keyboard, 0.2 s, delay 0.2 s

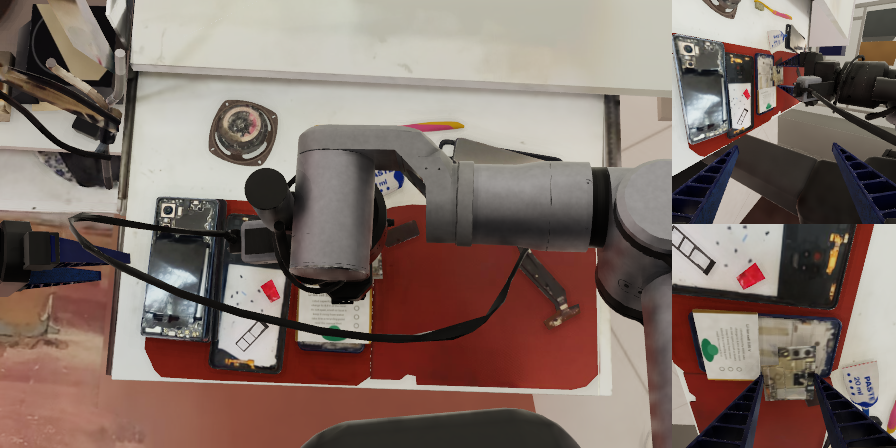R 17 1035 177, 0 100 -1, -2 1 100, 53. L -222 887 141, 87 49 8, 49 -87 4, 95. Camera 1080, 0 98 20, 100 0 0

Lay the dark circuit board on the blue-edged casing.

R> a3 f3 w3 x16
